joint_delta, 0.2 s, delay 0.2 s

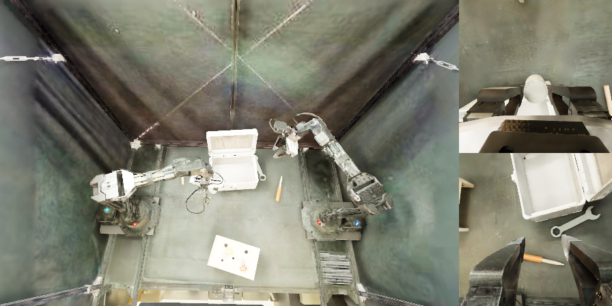R joints -64 -6 6 38 85 -56, 252 -197 291, -18 58 -80, 96 -8 -28, 43. L joints 20 4 7 -10 76 121, 106 91 188, -13 -11 -98, 15 98 -13, 32. Camera -175 8 1137, 44 0 -90, 2 -100 1

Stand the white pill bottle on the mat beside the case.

R500500500500500500501 L459477609497439492483
